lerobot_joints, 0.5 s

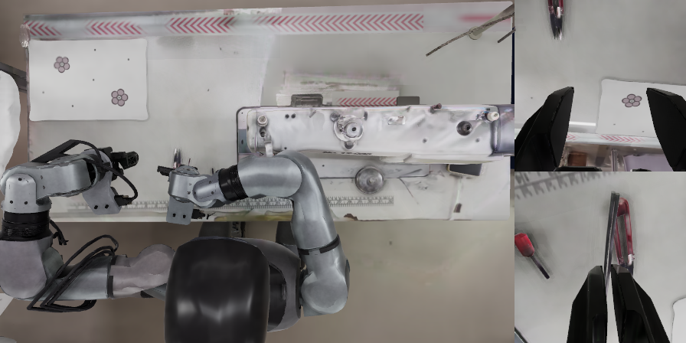R joints -118 -3 90 -2 16 26 54, 157 148 64, 0 25 -97, 18 95 25, 4. L joints -70 110 -48 -5 2 -75 -73, 198 261 149, 17 1 -99, -11 99 -1, 54. Camera 198 -35 768, -3 2 -100, 3 -100 -3
{"right_j1.pos": -118.1, "right_j2.pos": -3.5, "right_j3.pos": 89.9, "right_j4.pos": -2.4, "right_j5.pos": 16.4, "right_j6.pos": 26.2, "right_j7.pos": 53.8, "right_grip.pos": 5, "left_j1.pos": -69.7, "left_j2.pos": 110.4, "left_j3.pos": -48.0, "left_j4.pos": -5.2, "left_j5.pos": 2.2, "left_j6.pos": -74.8, "left_j7.pos": -72.6, "left_grip.pos": 66}

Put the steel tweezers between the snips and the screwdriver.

{"right_j1.pos": -119.2, "right_j2.pos": 1.8, "right_j3.pos": 100.9, "right_j4.pos": -0.1, "right_j5.pos": 5.2, "right_j6.pos": 20.3, "right_j7.pos": 50.1, "right_grip.pos": 0, "left_j1.pos": -69.7, "left_j2.pos": 110.4, "left_j3.pos": -48.0, "left_j4.pos": -5.2, "left_j5.pos": 2.2, "left_j6.pos": -74.8, "left_j7.pos": -72.6, "left_grip.pos": 67}
